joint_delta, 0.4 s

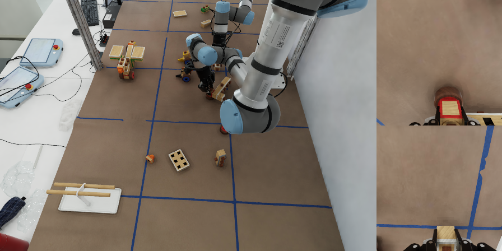R joints 14 -65 100 -59 101 174, 257 -28 47, 2 39 -92, -100 0 -2, 32. L joints -28 -121 -99 -75 -122 -32, 301 214 44, -33 17 -93, -50 -86 2, 32. Camera 385 1124 1007, 2 -57 -82, -100 -4 0

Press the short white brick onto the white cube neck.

R418397688524234291468 L471484458550455468468
